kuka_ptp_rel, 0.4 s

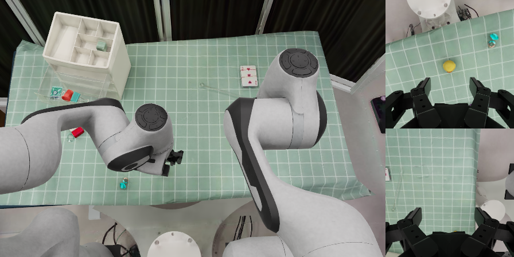R joints 1 -41 0 -153 0 114 46, 335 -244 307, 3 1 -100, -100 1 -3, 85. L joints -88 -24 56 -159 33 140 87, 298 30 138, 0 1 -100, 21 98 1, 62. Camera 1 -46 1161, 36 -2 -93, -2 -100 1

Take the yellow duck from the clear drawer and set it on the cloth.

L: PTP_REL {A1 0.15, A2 -0.41, A3 0.13, A4 0.04, A5 0.10, A6 -0.28, A7 0.17}
L: GRIP(61.8)
